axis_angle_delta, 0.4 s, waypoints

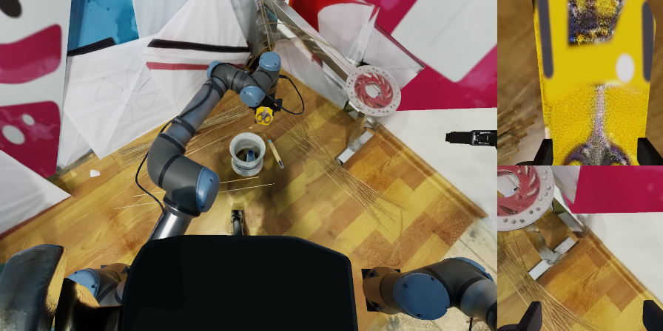R 382 -544 425, 49 -2 -87, -1 -100 1, 88. L 724 -60 19, 0 0 -100, -11 -99 0, 76. Camera 73 3 986, 37 1 -93, 1 -100 0

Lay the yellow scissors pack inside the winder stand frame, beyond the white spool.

left position: -0.2 -0.1 -0.3; rotation: 0.52 0.77 -0.37 0.1; gripper: 6.6
